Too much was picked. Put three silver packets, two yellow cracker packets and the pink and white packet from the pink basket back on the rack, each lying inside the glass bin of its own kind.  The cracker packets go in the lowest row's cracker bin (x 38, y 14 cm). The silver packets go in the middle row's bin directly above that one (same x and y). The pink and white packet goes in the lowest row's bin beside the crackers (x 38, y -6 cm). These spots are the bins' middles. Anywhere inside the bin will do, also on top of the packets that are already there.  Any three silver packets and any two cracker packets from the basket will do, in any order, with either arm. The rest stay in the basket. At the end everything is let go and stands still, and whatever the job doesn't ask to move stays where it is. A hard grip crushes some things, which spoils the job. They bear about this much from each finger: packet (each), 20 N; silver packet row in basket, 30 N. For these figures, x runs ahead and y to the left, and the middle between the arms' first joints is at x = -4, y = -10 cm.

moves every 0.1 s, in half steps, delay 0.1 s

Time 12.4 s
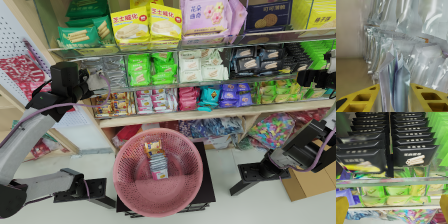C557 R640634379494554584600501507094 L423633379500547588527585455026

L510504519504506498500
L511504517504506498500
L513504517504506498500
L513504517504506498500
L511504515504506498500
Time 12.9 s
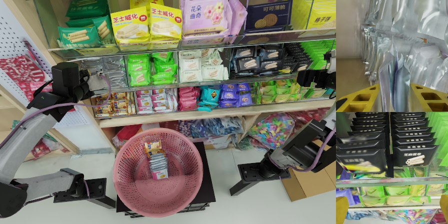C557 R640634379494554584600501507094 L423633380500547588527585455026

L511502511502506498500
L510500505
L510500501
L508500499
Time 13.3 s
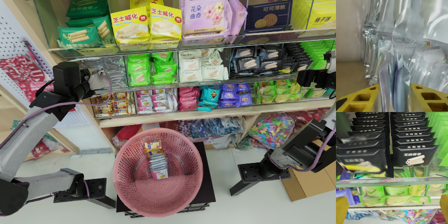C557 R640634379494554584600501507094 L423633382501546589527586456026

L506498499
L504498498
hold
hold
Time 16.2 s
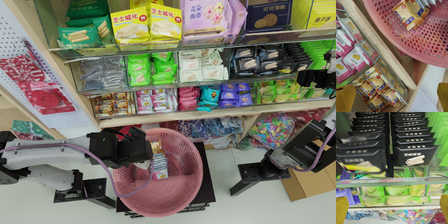C557 R640634379494554584600501507094 L470671318508584554442548434085

L577640420478564550500
L573640422478564552500
L578632428480564547500
L588622435483562539500
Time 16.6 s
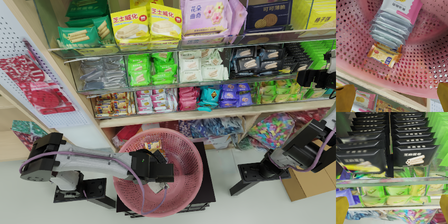C557 R640634379494554584600501507094 L484698304498591541412518456085

L569610462488552529500
L546602484492546525500
L508580505496532524500
L485562515498522522500
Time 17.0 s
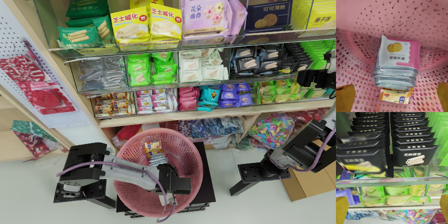C557 R640634379494554584600501507094 L491714300495593537404505474085

L481534514501512516500
L479520514501508512500
L477514510501506512500
L475512508501504514500
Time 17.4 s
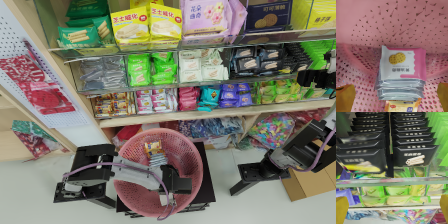C557 R640634379494554584600501507094 L492716301496593537403505477085

L473510508501502514500
L473510508503502514500
L475508506503502512500
L478506504501500510500
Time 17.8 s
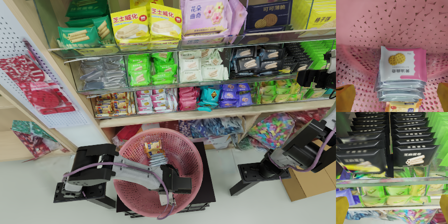C557 R640634379494554584600501507094 L491717301494593537402503478085

L482502504501500508500
L490500503
L496500502
hold
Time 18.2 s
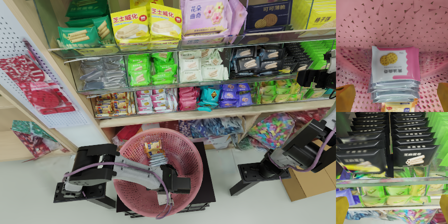C557 R640634379494554584600501507094 L488718302491593537402499478085

hold
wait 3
L511512507502500494500
L519526514501502490500
L514544521501500492500
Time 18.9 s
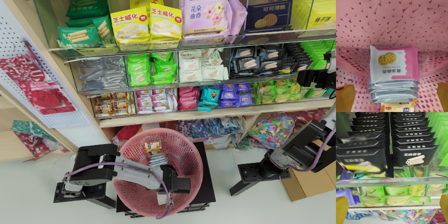C557 R640634379494554584600501507094 L489719302491592537402499478085

L508556527500500496500
L506550523
L506542519
L511530513501500492500
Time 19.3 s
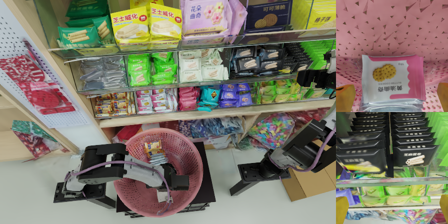C557 R640634379494554584600501507094 L487727306489592537403497477085

L515526511501500492500
L511524511500500494500
L503522510
L501516508500500496495
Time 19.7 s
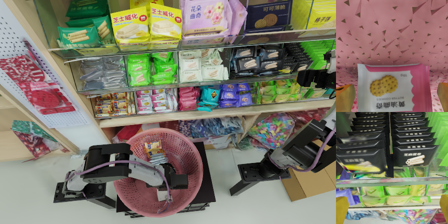C557 R640634379494554584600501507094 L487731307489592537403498477085

L504510504500500496495
L510506503500500496493
L510504503500500496493
L510502503500500496493
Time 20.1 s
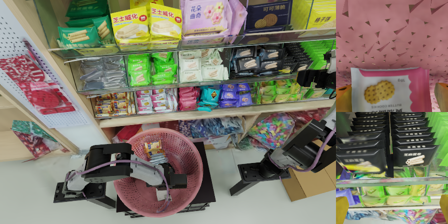C557 R640634379494554584600501507094 L486732308489592538403498477076

L508502501498500496493
L508502501498500498493
L506500500498500498495
L504500500
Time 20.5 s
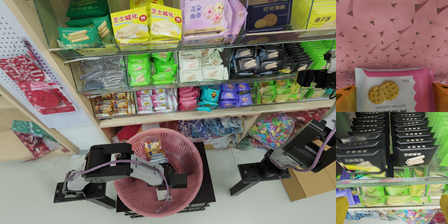C557 R640634379494554584600501507094 L487732308490592538403498477069

L504500500
L498500500500498502500
L490500499500498504500
L488484495500494504500
L487468493500492506500
L489444491504484500500
L495422492507474493500
L500404498510458481500
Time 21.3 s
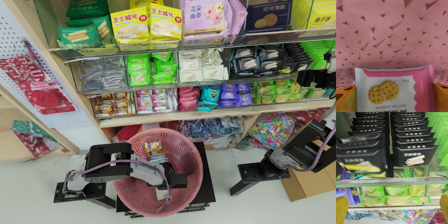C557 R640634379494554584600501507094 L484730308485592537404496472069

L505390506514446471500
L503388512517436467500
L497390516519430465500
L497394518517432465500
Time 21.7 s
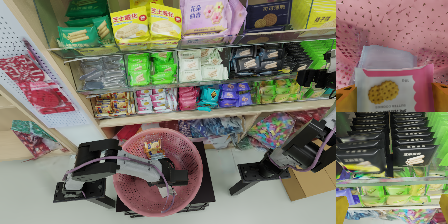C557 R640634379494554584600501507094 L486716309488591539417513445069

L496398520517434467500
L504410518513448469500
L509420515510460473500
L505440508508474481500
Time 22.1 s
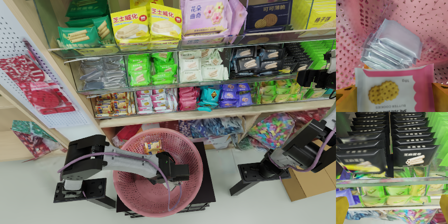C557 R640634379494554584600501507094 L487707311490591540434524429069

L503454506507484487500
L502462504507490491500
L502466504505494492500
L504466502505494490500
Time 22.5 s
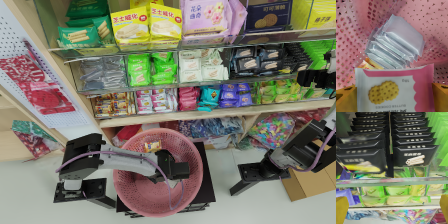C557 R640634379494554584600501507094 L487706312490591541438526426069

L506466502505496490500
L506468502505496492500
L506478502504498494500
L502490500
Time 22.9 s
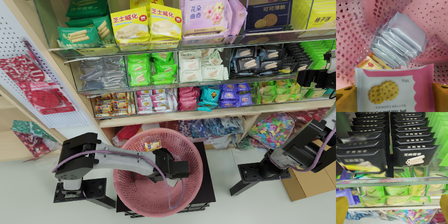C557 R640634379494554584600501507094 L488701312493590542441530425069

hold
L498502498
L498504498
hold
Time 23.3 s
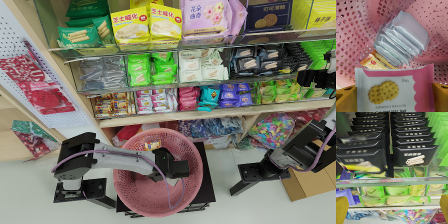C557 R640634379494554584600501507094 L487701313492590543441530425069

hold
hold
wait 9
L511490517507484483500
L519478534517466467500
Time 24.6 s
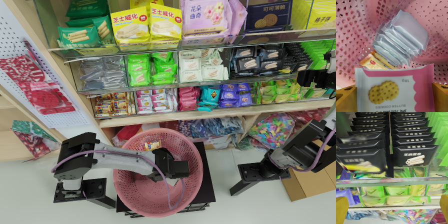C557 R640634379494554584600501507094 L487701313492590543442531425069

L516460553524448452500
L512444569529438442500
L501434586533428437500
L494428592536422433500
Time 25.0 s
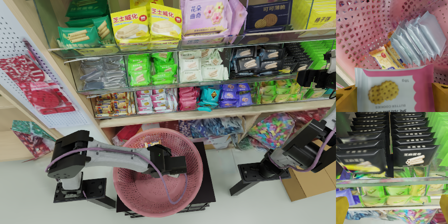C557 R640634379494554584600501507094 L488695321500585553472551418069

L494426594536418431500
L496426594536418427500
L508424597539420421500
L516420598539422417500
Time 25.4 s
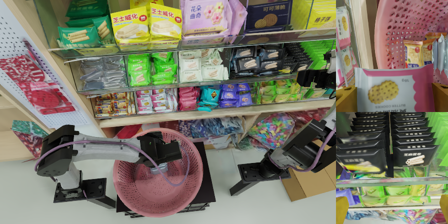C557 R640634379494554584600501507094 L486685334503575566522564427069

L522420596541430411500
L528418597544434405500
L525418590546440401500
L515426584546444401500
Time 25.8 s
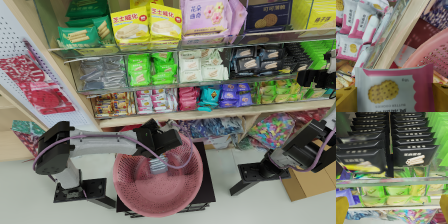C557 R640634379494554584600501507094 L488677348505559580567557453069

L502438576546448403500
L498442574548450404500
L498448570546456409500
L503450566543462415500
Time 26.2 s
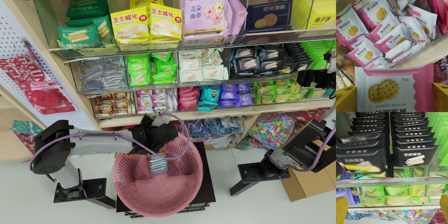C557 R640634379494554584600501507094 L486673357505541591593532480069

L506464571536474433500
L508484575526482448500
L503500583519486463500
L499508586514490475500
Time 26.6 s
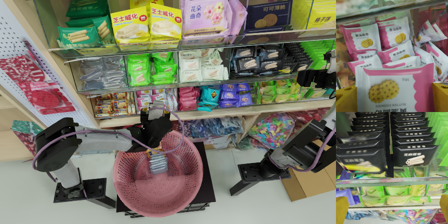C557 R640634379494554584600501507094 L485670368502527596600507496069

L497508584511494483500
L499508582509496487500
L507512565507498489500
L514514549507500491500
